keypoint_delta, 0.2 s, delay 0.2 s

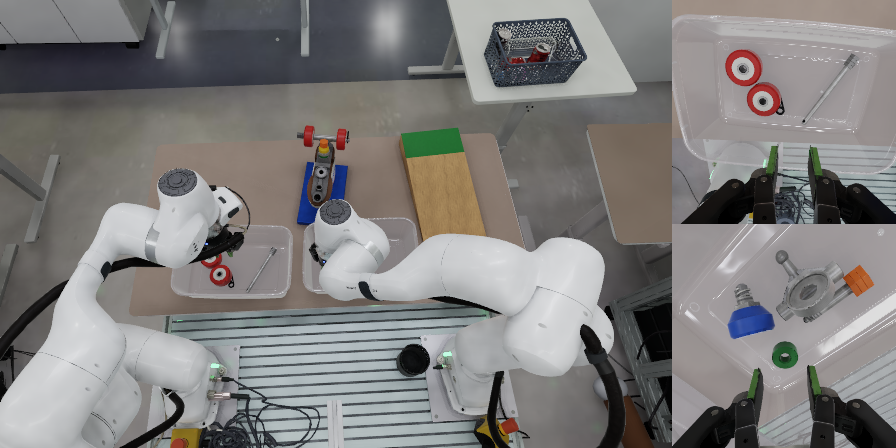R -6 1116 382, -2 100 -5, 82 -1 -57, 43. L -283 980 387, 0 100 0, 100 0 5, 30. Camera 1179, 1 90 43, 100 -1 0

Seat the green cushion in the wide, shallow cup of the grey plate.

R500515499504499498497500503 L500500500504500500495500499
